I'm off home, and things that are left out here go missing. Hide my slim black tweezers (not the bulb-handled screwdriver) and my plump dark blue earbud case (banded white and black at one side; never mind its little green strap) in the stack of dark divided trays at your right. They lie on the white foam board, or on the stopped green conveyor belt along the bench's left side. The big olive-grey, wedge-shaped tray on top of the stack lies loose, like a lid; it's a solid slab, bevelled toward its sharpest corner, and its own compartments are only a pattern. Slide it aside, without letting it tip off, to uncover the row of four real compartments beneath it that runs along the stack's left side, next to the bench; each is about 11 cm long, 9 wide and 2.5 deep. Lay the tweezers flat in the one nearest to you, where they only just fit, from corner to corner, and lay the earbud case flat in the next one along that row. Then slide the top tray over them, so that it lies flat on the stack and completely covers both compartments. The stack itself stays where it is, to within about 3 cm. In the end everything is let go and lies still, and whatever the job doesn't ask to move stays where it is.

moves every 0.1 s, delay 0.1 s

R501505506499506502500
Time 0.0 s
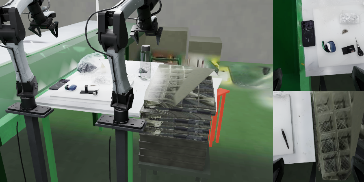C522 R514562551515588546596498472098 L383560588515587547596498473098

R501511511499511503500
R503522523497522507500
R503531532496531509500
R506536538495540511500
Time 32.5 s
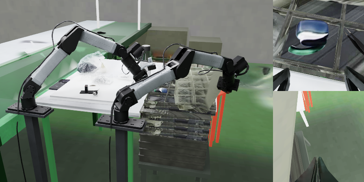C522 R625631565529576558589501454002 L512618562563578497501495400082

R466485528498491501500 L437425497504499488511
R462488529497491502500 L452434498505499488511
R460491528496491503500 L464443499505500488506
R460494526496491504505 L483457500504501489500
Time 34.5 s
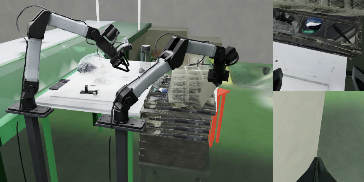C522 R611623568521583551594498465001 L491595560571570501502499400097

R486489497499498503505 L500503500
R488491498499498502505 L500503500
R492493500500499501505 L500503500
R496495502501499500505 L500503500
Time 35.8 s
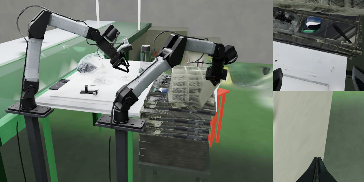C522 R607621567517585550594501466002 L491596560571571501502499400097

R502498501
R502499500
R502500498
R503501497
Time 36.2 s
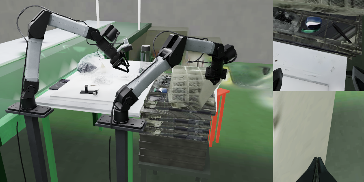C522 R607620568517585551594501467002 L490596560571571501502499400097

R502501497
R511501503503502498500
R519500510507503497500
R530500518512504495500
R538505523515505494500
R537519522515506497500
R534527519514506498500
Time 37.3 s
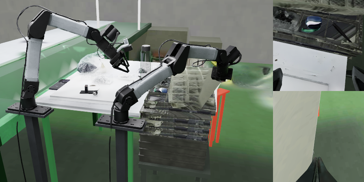C522 R620620579527571565592500462002 L490596560571571501502499400097

R494528503496501503500
R488527504495500503500
R484526504493500504500
R500500500500500500500
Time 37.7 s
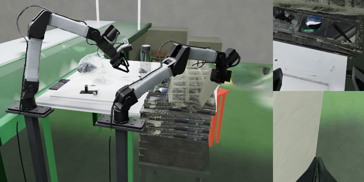C522 R619623581526572565593501462002 L490596560571571501502499400097

hold
hold
hold
hold
hold
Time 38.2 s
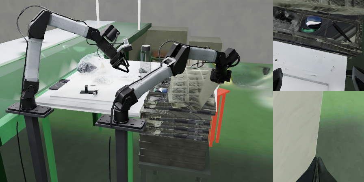C522 R619623581526572565593500462002 L490596560571571501502499400097

hold
hold
R501502499
R501502499
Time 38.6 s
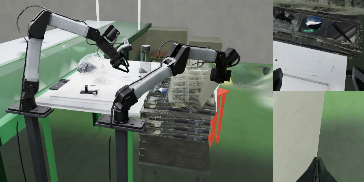C522 R618623581525571565593501463002 L490596560571571501502499400097

R504501498
R508500496499502500500
R512501495
R512511491498503502500
R506528489496503505500
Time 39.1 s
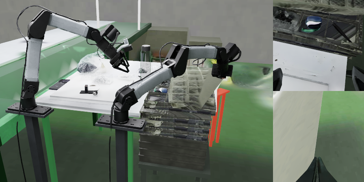C522 R621615583529568567593497463002 L490596560571571501502499400097

R500539489495503508500
R499539490496503507500
R501537491497502505500
R502534491497502504500
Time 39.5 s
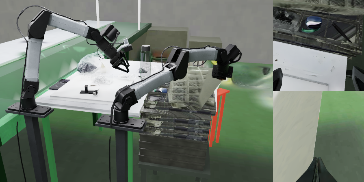C522 R620621582526571566593500463002 L490596560571571501502499400097

R507512494
R508506496
R506507495
R506505495
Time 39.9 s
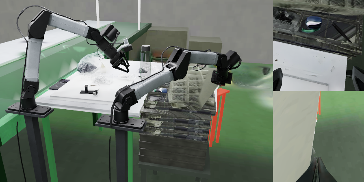C522 R620626581525572565593502462002 L490596560571571501502499400097

R506503495
R506501495
R506501495
R506501495
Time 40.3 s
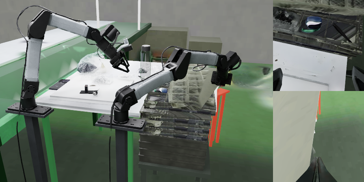C522 R620627581525572565593502462002 L490596560571571501502499400097

R504501496
R503502496
R502501496
R502498497
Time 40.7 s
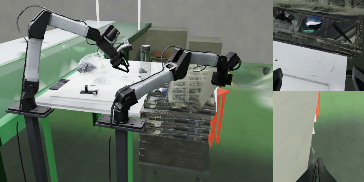C522 R621628581526572565592502462002 L490596560571571501502499400097

R501497498
R500496500
R500496500
R499496500
R500496500
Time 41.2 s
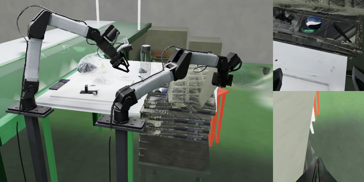C522 R621629580526572564592501461002 L490596560571571501502499400097

R500496500
R500496500
R500496500
R500496501
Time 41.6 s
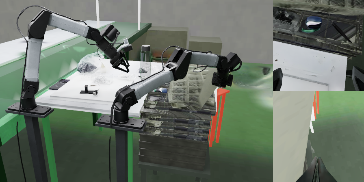C522 R621629580526572564592502461002 L490596560571571501502499400097

R501496501
R501496501
R501498500
hold
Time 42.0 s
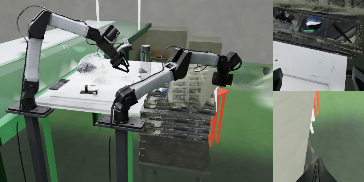C522 R621628580527572564592501461002 L490596560571571501502499400097

hold
hold
R494501502
R489501503499500501500
R486500504
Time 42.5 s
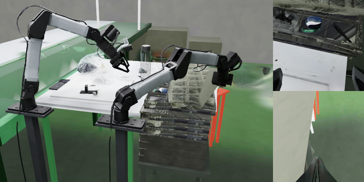C522 R620628579526573564592502461002 L490596560571571501502499400097

R487497507499500499500
R490499508
R488501511
R486505512499499500500
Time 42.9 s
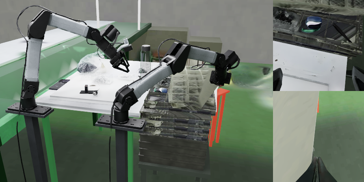C522 R618626579527573562592500460002 L490596560571571501502499400097

R484507510
R484508511499498503500
R482508512499498504500
R480510513499497504500
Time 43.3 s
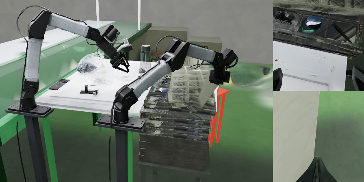C522 R618625578530573561591497459002 L490596560571571501502499400097

R477510513499497505500
R475510514499497505500
R476511514499496506500
R477512515500496507500
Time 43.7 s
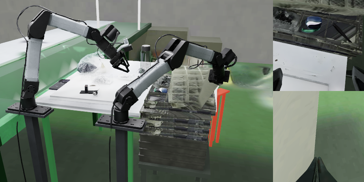C522 R617624578532573560590494458002 L490596560571571501502499400097

R477512515500496507500
R477512515500496507500
R477512515500496507500
R477512515500495507500
R478512514500495507500
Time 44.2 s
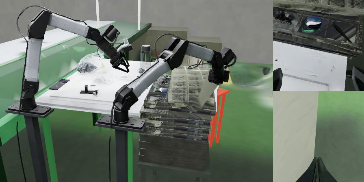C522 R617624578533573559590494457002 L490596560571571501502499400097

R480512512500496507500
R483512508500496506500
R489511503500498505500
R494509499500499504500
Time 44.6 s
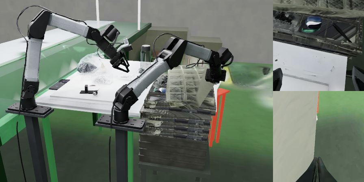C522 R613624583529574561592496460002 L490596560571571501502499400097

R498508496500500503500
R499508495
R499508495
R500507495
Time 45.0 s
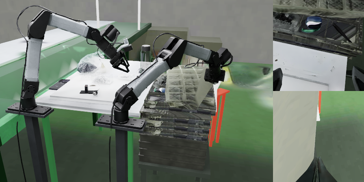C522 R612624583528573562592498461002 L490596560571571501502499400097

R500507495
R500507496
R500507496
R500507496
R500507496
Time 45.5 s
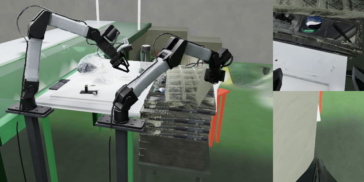C522 R612624583527573563592499462002 L490596560571571501502499400097

R501506496
R501505497
R501504499
R501504499
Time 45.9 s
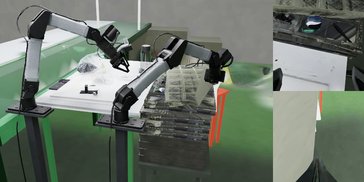C522 R612625583526574562592500461002 L490596560571571501502499400097

R501504499
R501504499
R501504499
R501504499
R501504499
R501503499
R501503499
R501503499
R501503499
R502495497497500500500
R503487495496499501500
R503480492494499502500
R502473489493498501500
R498474481491497501500
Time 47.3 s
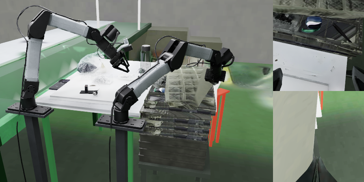C522 R611625582523577559592502462002 L490596560571571501502499400097

R495476475489497500500
R495478473489497499500
R497478475490497498500
R500479481493497496500
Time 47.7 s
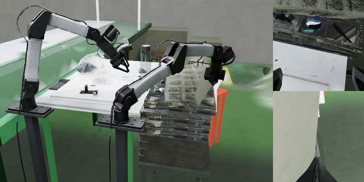C522 R607624576515586549593505464002 L490596560571571501502499400097

R504479488497497495500
R507479493500498494500
R509481497501498493500
R511484500502499493500
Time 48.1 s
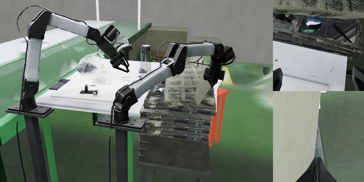C522 R605625571511590543594505465002 L490596560571571501502499400097

R511486502503499493500
R512489502503499493500
R512491503503499493500
R513489504504499492500
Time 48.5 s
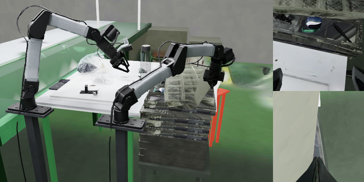C522 R604627571510591541593505465002 L490596560571571501502499400097

R514487505504499491500
R515482506504499490500
R517475505504499489500
R517475505504499489500
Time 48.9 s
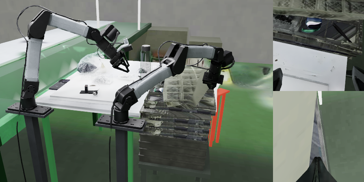C522 R603630571508591541593507465001 L490596560571571501502499400097

R517475505504499489500
R517475505504499489500
R517475505504499489500
R515476504504499490500
R515477504504499490500
R515477504504499491500
R514478503504500492500
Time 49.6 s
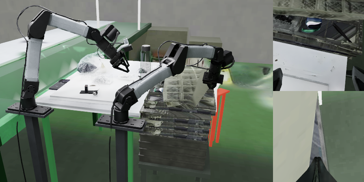C522 R604630571509591541594505467002 L491596560571571501502499400098

R512483501503501494500
R509489500502502496500
R506493500502502497500
R505496499
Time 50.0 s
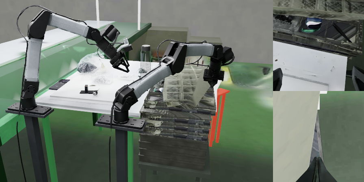C522 R605625573513589543595501469002 L491596560571571501502499400097

R504499499
R499504497499502503500
R492511496498501506500
R490512496498501507500
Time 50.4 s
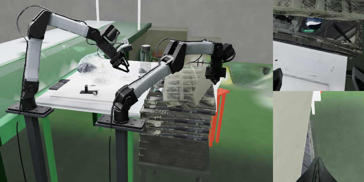C522 R609621573520587546594495467002 L491596560571571501502499400097

R489518496497500507500
R490517497497500507500
R493514498498500505500
R496511500499500503500
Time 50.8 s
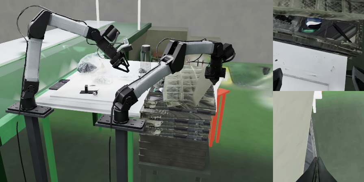C522 R607622572518588544594498467002 L491596560571571501502499400097

R498509501
R499509501
R500507501
R501503502
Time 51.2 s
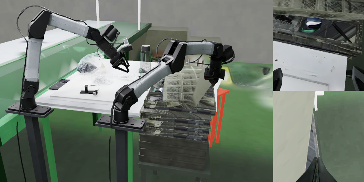C522 R606624572516589543594500466002 L491596560571571501502499400098

R501501502
R501500502
R501498501
R501498501
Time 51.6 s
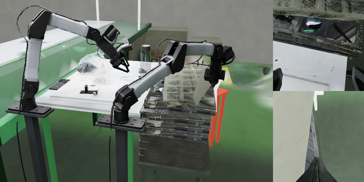C522 R607625572516589543594500466002 L491596560571571501502499400098

hold
R500498501
hold
hold
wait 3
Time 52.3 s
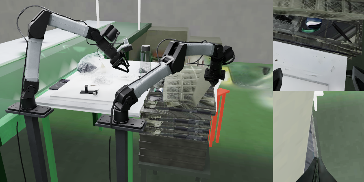C522 R607625572516589544594499467002 L491596560571571501502499400098

hold
hold
hold
hold
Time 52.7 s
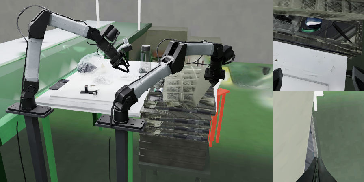C522 R607624572516589544594499467002 L491596560571571501502499400098

R496503501
R493506502
R488507503
R485509503498500501500
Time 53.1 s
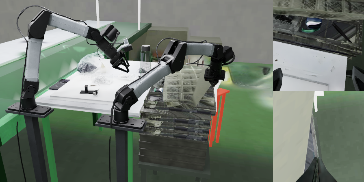C522 R607625572516588545594499466002 L491596560571571501502499400098

R481509506497500501500
R475511507496500503500
R469511509494499504500
R465511510493499504500
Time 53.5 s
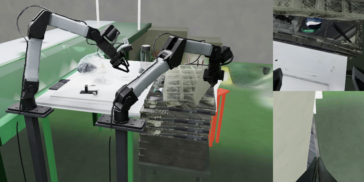C522 R605625573519587546594498465002 L491596560571571501502499400098

R471509507494499504500
R469501508495499504500
R467495512497498504500
R465494513497498504500
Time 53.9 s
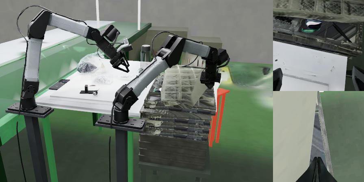C522 R603629573519589541593497464002 L491596560571571501502499400098

R466494513498497505500
R468493513498497504500
R469493512498496504500
R468493512498496504500
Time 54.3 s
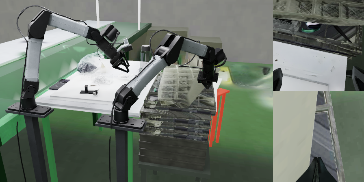C522 R600629574519590539593496463002 L491596560571571501502499400098

R467493512498496504500
R466493512498496504500
R468493512499496504500
R471494511499496504500
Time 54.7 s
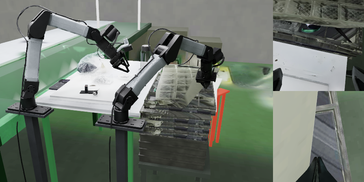C522 R597629575519591538593496463002 L491596560571571501502499400098

R474494510499496504500
R475494509499496504500
R475494509499495504500
R475494509499495504500
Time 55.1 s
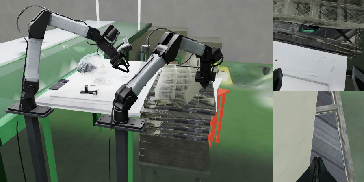C522 R597629575519591538593496462002 L491596560571571501502499400098

R477494508499496504500
R482495506500496504500
R490496503501498502500
R496498500
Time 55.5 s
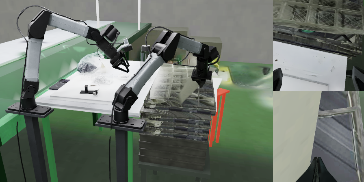C522 R592628577516592537594497466002 L491596560571571501502499400098

R497500499
R497500499
R497500499
R497500499
R497500499
R497500499
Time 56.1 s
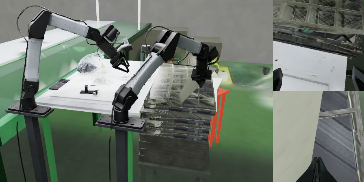C522 R592628578517591537594497466002 L491596560571571501502499400098

R498500500
R498501500
R498501500
R498501500
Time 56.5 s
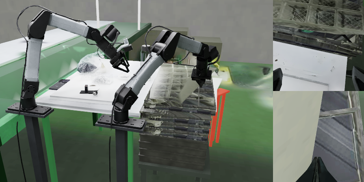C522 R591627577516591538594498466002 L491596560571571501502499400098

R498501500
R501492498
R503484497498500502500
R505477494
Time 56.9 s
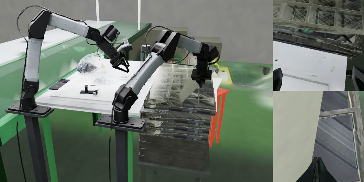C522 R591626577515591538594499466002 L491596560571571501502499400098

R508476492
R510491481495502497500
R514500469493503493500
R516502461493504490500
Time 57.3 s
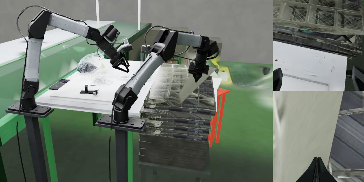C522 R583619577502592539595511469002 L491596560571571501502499400098

R515500456492505489500
R517502458493505488500
R520503461493505486500
R527503470494504485500
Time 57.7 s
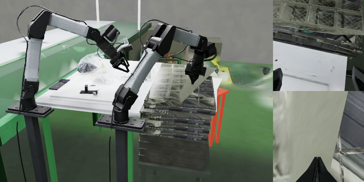C522 R576619568499594535594513468002 L491596560571571501502499400098

R533503479494504485500
R538510485495504485500
R538517486495504485500
R538523486495504485500
